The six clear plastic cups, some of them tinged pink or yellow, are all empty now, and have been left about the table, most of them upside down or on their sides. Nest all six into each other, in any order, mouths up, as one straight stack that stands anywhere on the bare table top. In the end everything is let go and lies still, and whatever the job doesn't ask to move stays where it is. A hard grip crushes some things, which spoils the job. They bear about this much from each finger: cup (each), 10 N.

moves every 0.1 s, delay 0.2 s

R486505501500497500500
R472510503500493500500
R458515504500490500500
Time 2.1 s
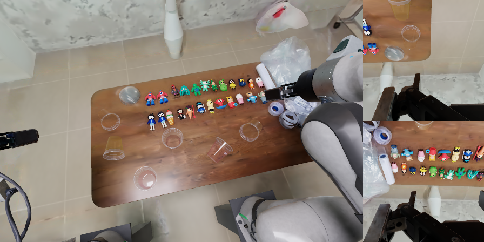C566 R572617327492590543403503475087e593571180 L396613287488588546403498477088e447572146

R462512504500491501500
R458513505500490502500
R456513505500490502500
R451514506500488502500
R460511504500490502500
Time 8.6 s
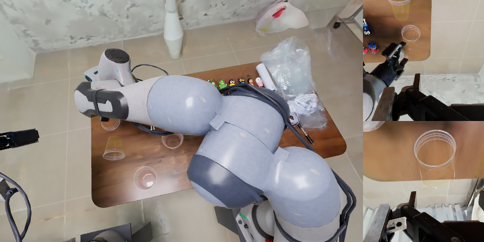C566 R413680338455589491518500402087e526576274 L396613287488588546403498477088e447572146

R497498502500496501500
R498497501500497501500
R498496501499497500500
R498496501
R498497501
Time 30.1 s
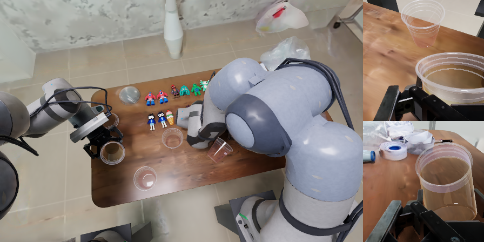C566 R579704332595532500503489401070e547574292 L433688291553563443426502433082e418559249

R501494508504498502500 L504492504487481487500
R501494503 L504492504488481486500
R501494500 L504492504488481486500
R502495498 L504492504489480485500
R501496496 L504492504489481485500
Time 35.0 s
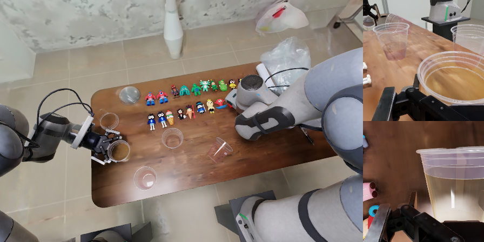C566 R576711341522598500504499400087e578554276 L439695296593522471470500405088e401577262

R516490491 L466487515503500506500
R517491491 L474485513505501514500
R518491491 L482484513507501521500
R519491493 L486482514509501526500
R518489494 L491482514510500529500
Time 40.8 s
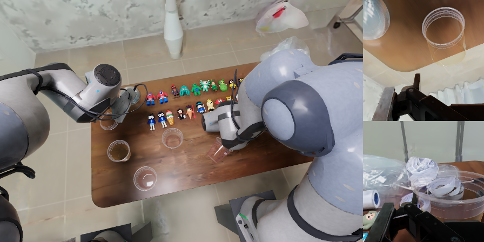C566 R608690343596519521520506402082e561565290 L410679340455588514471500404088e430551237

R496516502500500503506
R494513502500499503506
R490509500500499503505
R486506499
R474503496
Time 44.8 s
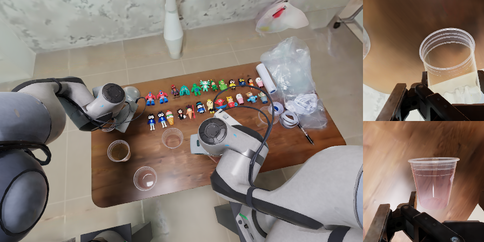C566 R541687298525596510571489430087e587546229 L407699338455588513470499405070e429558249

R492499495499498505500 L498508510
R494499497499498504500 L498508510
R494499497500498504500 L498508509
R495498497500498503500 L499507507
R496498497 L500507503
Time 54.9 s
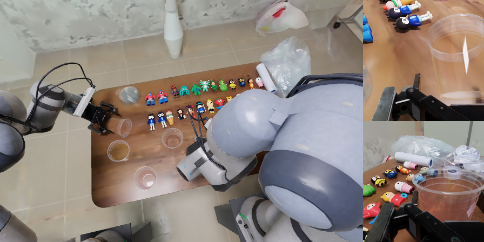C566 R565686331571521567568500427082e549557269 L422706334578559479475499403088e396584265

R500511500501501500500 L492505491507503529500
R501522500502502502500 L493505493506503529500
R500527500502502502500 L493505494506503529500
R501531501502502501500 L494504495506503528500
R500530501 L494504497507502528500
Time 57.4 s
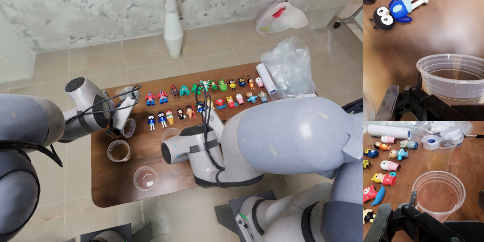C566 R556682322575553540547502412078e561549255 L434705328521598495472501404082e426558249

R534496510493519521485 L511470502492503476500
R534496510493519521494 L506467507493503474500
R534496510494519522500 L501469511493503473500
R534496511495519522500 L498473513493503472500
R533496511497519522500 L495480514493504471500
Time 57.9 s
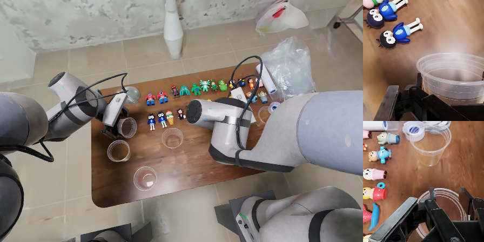C566 R567680327564575518526501404040e573545247 L437696324543590487474499403082e422557246

R533496511497519522500 L492486516493504471500
R532496512498519522500 L488493517492503470500
R532496513499519522500 L485496518492503470500
R533496515500520521500 L483497518492503470500
R533496515500520521500 L481497518493503470500
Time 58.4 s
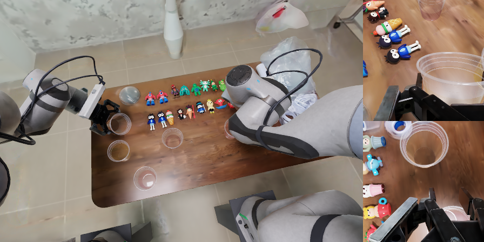C566 R577679332541591503505501400040e580545242 L434686324569570480473498404082e413561250

R532497515501519520500 L481497518493503471500
R530498514501517518500 L482497517494502473500
R526499511501515514500 L484499516495502477500
R522502509500513511500 L487502514497502482500
R518505507500510508500 L489503512498503485500
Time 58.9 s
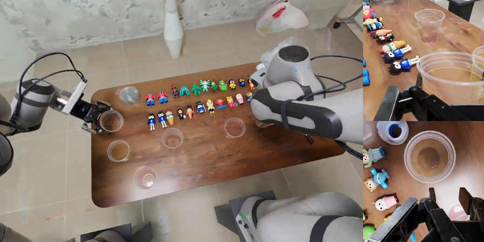C566 R587677338515599499485502401040e585545241 L427683325587542474473498404082e400575260

R515508506499509506500 L492503511499503488500
R515510505499508505500 L492503510499502489500
R515511505498507505500 L492503509499502490500
R517512506498507504500 L491503508499501490500
R518513506498507504500 L491503508499501490500
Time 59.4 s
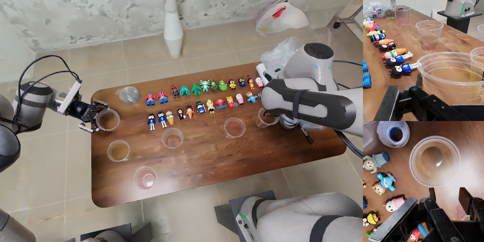C566 R590676341504600501476502403040e586545241 L424685327591529472472498404082e393584264

R516512506498506502500 L492503508500501492500
R513511505497505501500 L494502507500501493500
R511510504497504500500 L496501507501501495500
R510509503497504500500 L497500506501501495500
R510509503497504499500 L498500505501502496500
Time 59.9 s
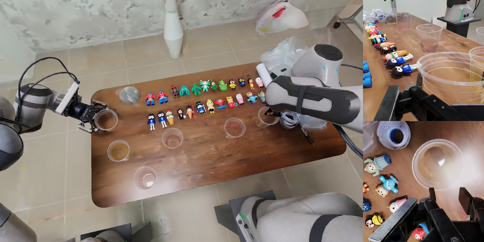C566 R592677342500600502473502404040e587545242 L422685327593524472472498404082e391589265

R510509503497504499500 L497500505501502496500
R510509502497503499500 L497501505500501496500
R508507502497502499500 L496503503
R504504501 L496503501
L498502500
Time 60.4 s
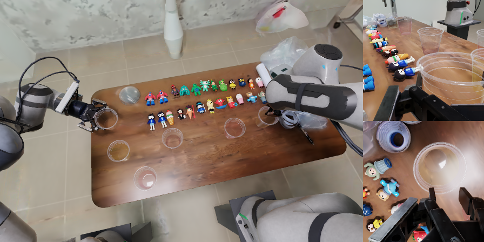C566 R594679342500600501471501404040e586545245 L422685329594521472471500404082e389591266

R499498499
R498497497 L500498498
R497497497 L501498497
R497497496 L500499496
R497497497 L500499496
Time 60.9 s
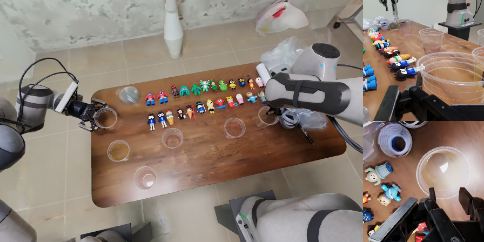C566 R596680343501600499470500405040e585546248 L422686330594519472471501404082e388594266

R497497497 L500499497
R497496498 L501498498
R497496498 L501498498
R498497498 L501499498
R498499498 L502500498
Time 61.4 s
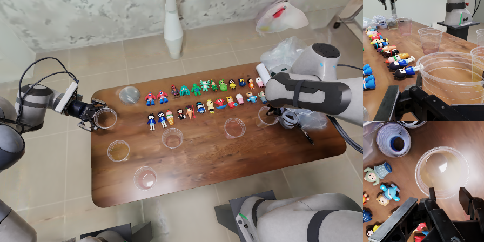C566 R595680343501600499470499405040e585545248 L421686329594520471471500404082e388594266

R499500498 L502501497
R499502498 L501501497
R500502498 L501501498
hold
hold
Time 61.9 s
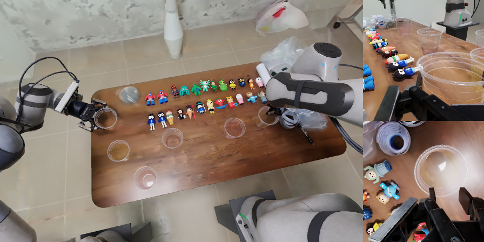C566 R595679342500600499470499404040e586545247 L422685329594520471470499405082e388593266

L499501501
L499502501
L499502501
L500502501
hold
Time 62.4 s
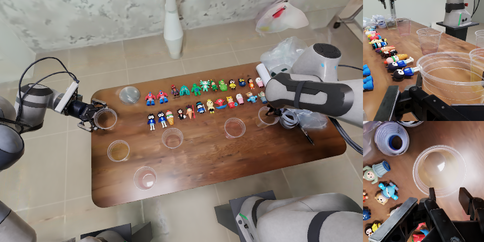C566 R595679342500600499470499404040e586545247 L422685328594520471470499405082e388593266

hold
hold
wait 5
L502506500
L505512499
R506509499 L507518498500500500500
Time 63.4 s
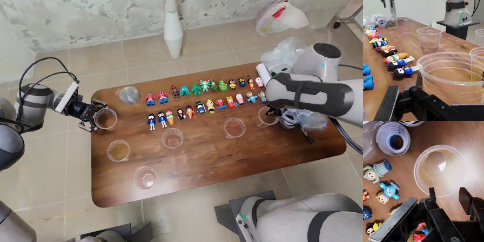C566 R595679342500600499470499404040e586545247 L422686328593520471470499404082e389593266

R511517499 L509521498499500500500
R515524498 L507522499
R519530498 L504522500
R515534500 L500520502
R511536502 L497519503
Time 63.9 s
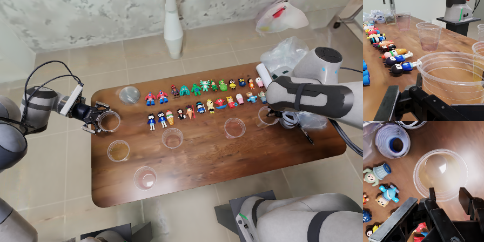C566 R597682341500600501471501404040e586546248 L424691327593522471471499404082e389594267

R506531504 L495515504500500499506
R504526504 L494512506500500499506
R503519504499500500510 L490509508500500499505
R501513505499500500510 L486507510
R500511505499500500509 L475504514
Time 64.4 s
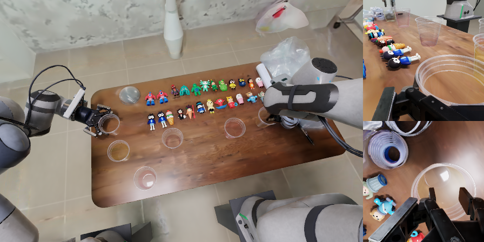C566 R600691340500600500470500405040e584547255 L424695327593521472471498404088e389596268

R500511505 L465501516
R500514505 L457494517
R500516505 L452489517498502498500
R499517504 L456488515497502498500
R499518504 L466489512499506505500
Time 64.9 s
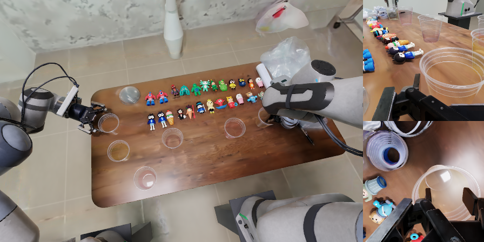C566 R600693341499600501470501405050e583547257 L415694330594523473472500404088e387600268

R499519504 L475491509501511511500
R499517504 L483491506504515516500
R499515504 L489489505505518519500
R499512504 L493488503507519520500
R499510504 L493488502509519521500
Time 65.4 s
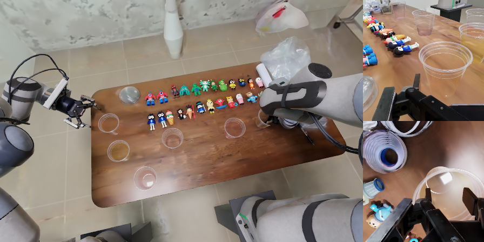C566 R600696341499600501470501405050e582548261 L405690333588532466464501407088e386602269

R499509504 L494490501511519521460
R500509504 L495491498512518520460
R500502503 L499492494512518519460
R500494503 L501492491513518518470
R500480502 L503493490513518517485
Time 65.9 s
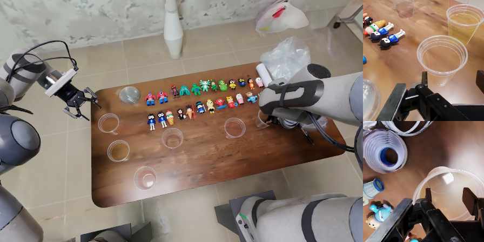C566 R600697341499600501470501405050e582548262 L404685336567558454443500418062e396592270

R500467500 L504493489514518517494
R500453499499504499500 L503494489513516515500
R500441498500508500500 L503495489512514513500
R500435496501511500500 L502496489511513511500
R502447493501509500500 L499499490507509508500
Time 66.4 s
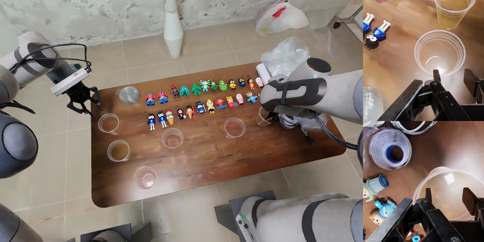C566 R600692343500600499470499405049e583548260 L407682337543578455427501432040e407577265

R501449491501510500500 L499499492508509507500
R500450489500511499500 L500499494509510508500
R499448489499513498500 L501499496511511509500
R487453487499514498500 L504497496511512509500
R476460484500514497500 L505495495512512509500
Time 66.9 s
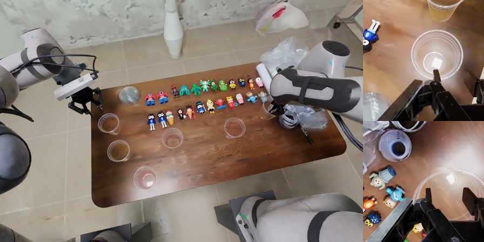C566 R597676343498600500461499408049e586545245 L408681335529587461419501442040e413567258

R468468481500514497500 L505494495512512509500
R464477478500514496500 L505494495513512508500
R463485476500514496500 L506494495513512507500
R462489476500515497500 L506494496513512507500
R475491480500511497500 L504495496509509506500
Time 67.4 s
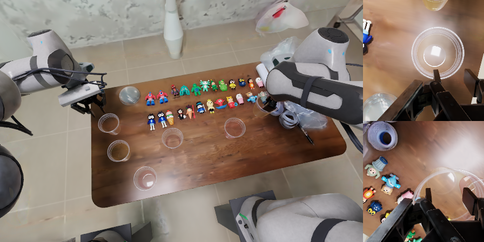C566 R586666342497600499449498414049e587545236 L410680335516594471412501453040e418560251

R473491481501511498500 L504495497510509505500
R471490481501512498500 L505495499511509505500
R467490481501513499500 L505496500511510505500
R470490482501511499500 L505496499509508505500
R473492483501510500500 L505497499508507504500
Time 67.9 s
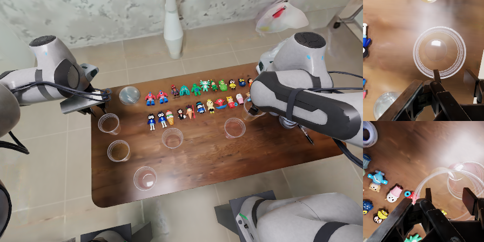C566 R572666336499600499438499422049e586545232 L412679334507599485406501465040e422554241

R479494485501509500500 L505498500507506504500
R482495486501509500500 L505499501506506503500
R485495487501508500500 L504500501505505503500
R487495489502507500500 L504500502504504502500
R490494491502506500500 L503499502503503502500
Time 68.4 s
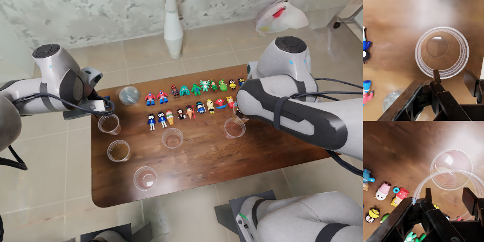C566 R562666333500600498432499427049e585545231 L414679334503600494404501473040e424551236

R491494492502506500500 L503499502503503502500
R491494493502506500500 L503498503503503502500
R491495493502506500500 L503498503503503502500
R492495493502506500500 L503498503502503502500
R495495494503505500500 L502497503502502502500
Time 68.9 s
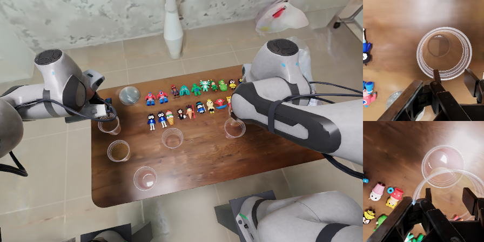C566 R558667331500600498429499429049e584545231 L415680333502600498403501476040e425551235

R498494495503504500500 L502497504
R500494496502504500500 L501496504
R500493496502504500500 L501496504
R500493496502504500500 L501497503
R500493496502503500500 L500498503
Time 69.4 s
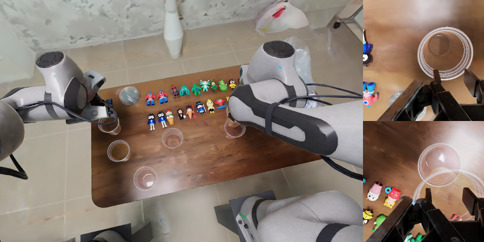C566 R556668331500600498429499430049e584545231 L415680333501600500403501478040e425550234

R501494496 L499499502
R502495497 L498500502
R502498498 L498500502
R502500499 L499500502
R502501500
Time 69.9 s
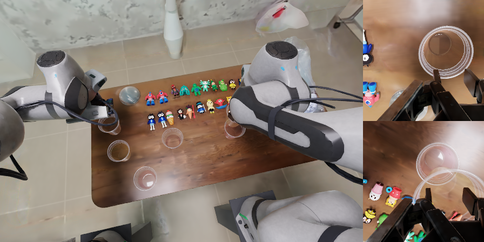C566 R555666330499600500426500433049e585546228 L416679334500600500402500479040e426550234

R502501501 L500500502
R502501502 L500500502
R502501502
R502501502
R502501502
R501501502
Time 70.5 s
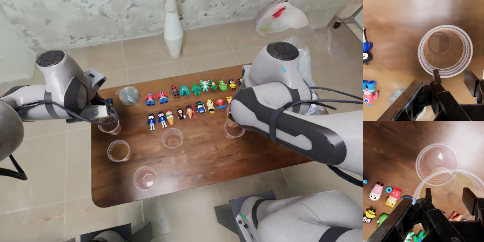C566 R556666329499600500426500432049e585546227 L415679334500600501402500478040e425550234

hold
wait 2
R508510495
R515519488
R514526488 L502510495
R510530491 L503518489
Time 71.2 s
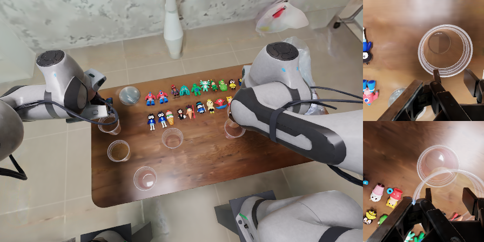C566 R557666329500600499426500432049e585546227 L415679334500600501402500478040e425550234

R505533496 L505526484
R503537499 L507531480
R502539501 L506531484
R502541501 L505530488
R502538501 L503523493
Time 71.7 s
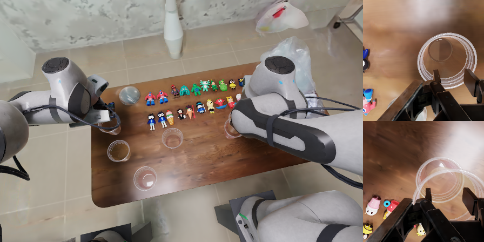C566 R559676326501600498426500433049e584545231 L416685331500600499402500478040e425551236

R502534501 L502518496
R501528501 L502512498501500500510
R501523501 L502508498501500500510
R500519500 L501506498501500500509
R500516500 L501507499
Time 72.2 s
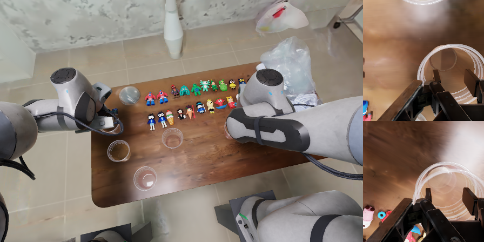C566 R560689326502600498425500433049e580545243 L417693329500600499402500478045e424553239

R500512499 L501510499
R500510499 L501513499
R500507499 L500515499
R500506498 L500515499
R500506498 L500512499
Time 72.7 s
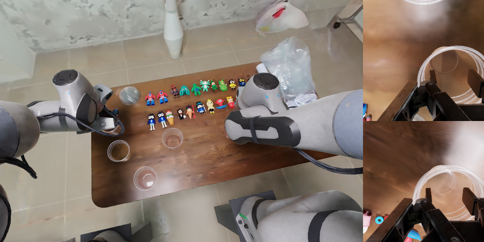C566 R560693326502600498425500433049e579545248 L417695329501600499402500478050e423553241

R500506498 L500510498
R500499498 L500509497
R500492498 L500508497
R500479497 L500508497
R500466497 L500508497
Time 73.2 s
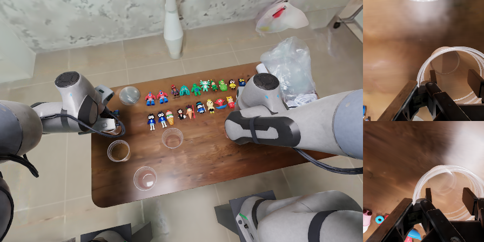C566 R560693327502600499425500433049e579545247 L417697329501600499402500479050e423554242

R491455496501502501500 L500503497
R482447495502504501500 L500497497
R477447494502507501500 L500493496
R466456492502509501500 L500484496
R459466490502510501500 L500476496
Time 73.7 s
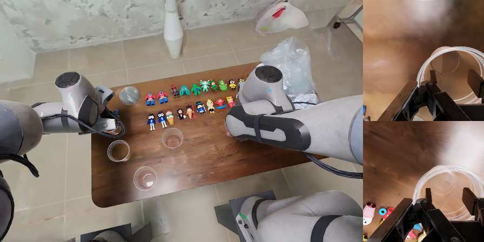C566 R558684327502600498424500435049e581545241 L417697330501600499402501478049e423554242

R453473489501511501500 L500468496
R464482490500508502500 L500469496
R463483491499509502500 L500458496500503500500
R462483492499510502500 L501450496500507500500
R456482492499511502500 L502443495500511500500
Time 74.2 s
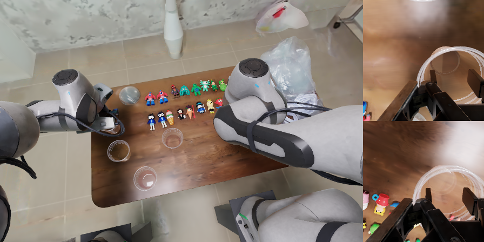C566 R544675325503600500419503442049e581545233 L417693330500600500402500478049e424553240

R464485493499509502500 L504452496500510499500
R461486493499509502500 L507451493501511498500
R459486493499510502500 L509450492500513497500
R453486493499511502500 L511447491500515497500
R462489494498508502500 L511456492500512497500
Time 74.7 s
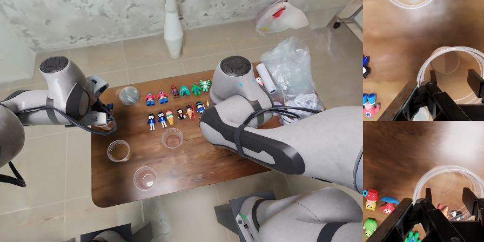C566 R532670323503600501413503450049e580545233 L415680330497600500401497487049e426549231

R460489494498509502500 L518462482500512496500
R459489494497510502500 L525469472500513496500
R453488494497511502500 L531473463500515496500
R462490494497509502500 L526478466501512496500
R459490494497509502500 L528482461501513496500
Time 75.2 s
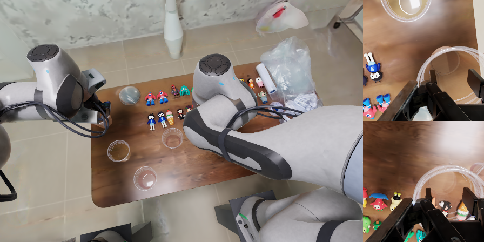C566 R518666321502600502409503459049e577545234 L418668327497600499400497502049e429547222

R458490493497510502500 L528486457501513496500
R456489493497510501500 L529489455501514496500
R461490493497508501500 L526490460501512497500
R465492494497507501500 L523492464501510497500
R471495495497506501500 L521493469501509497500
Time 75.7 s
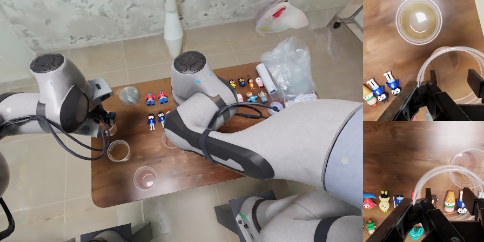C566 R505663320502600502405502469049e574545238 L425666316497600499401497516049e433545212

R475497496498506501500 L519495472501508496500
R478498496498505501500 L518496476501507496500
R481498496498504501500 L516495479502506496500
R483497496498504501500 L514494482502505496500
R485497496498504501500 L514494484502505496500
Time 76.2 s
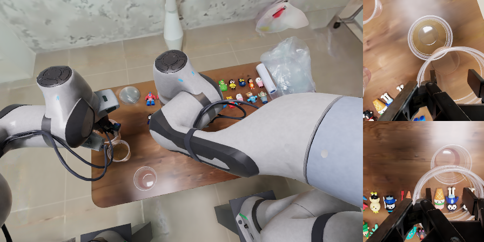C566 R495662319502600501403502474049e570545241 L430667308497600498403497524049e434545204

R486497496498503501500 L513494485503505496500
R486497496498503500500 L514494485503505496500
R488497496498503500500 L513494486503504496500
R491496497 L511493488503503496500
R494496498 L509492491503503496500
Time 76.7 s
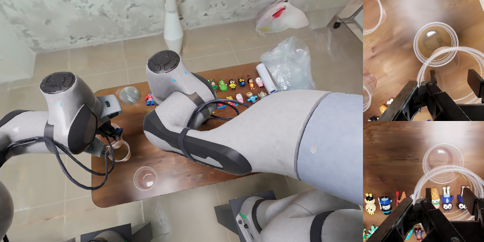C566 R491662318501600501403501477049e569545243 L432668305497600497404498527049e435545202

R496496498 L508491493503503496500
R497497498 L508491494503503496500
R497497497 L508492494502502496500
R497497498 L507493494502502497500
R498498498 L505494495
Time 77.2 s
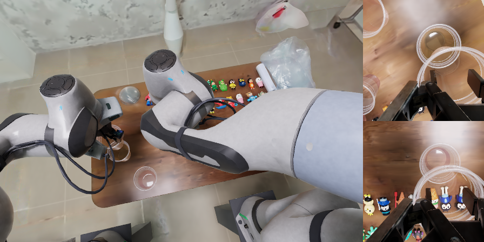C566 R490662318501600500403501478049e568546244 L433667303498600498404499528049e435545200

L503496497
L501498499
hold
hold
L500502501
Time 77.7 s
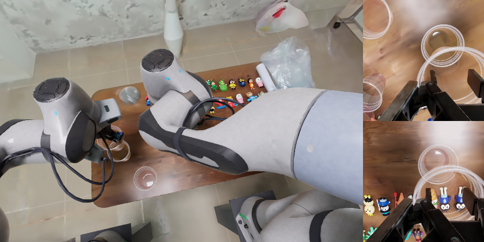C566 R489661317502600500402501478049e568546244 L435665302500600501405500530049e436545195

L500502501
L500502501
L500502501
L500502501
L500502501
L500502502
L500501502
L500500503
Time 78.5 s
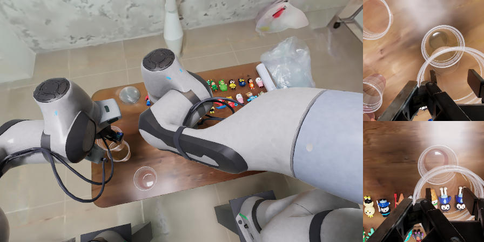C566 R489662317501600499402501479049e568546244 L435666302500600500405500530049e436545195

L500499503
L500498503
L500498503
hold
hold
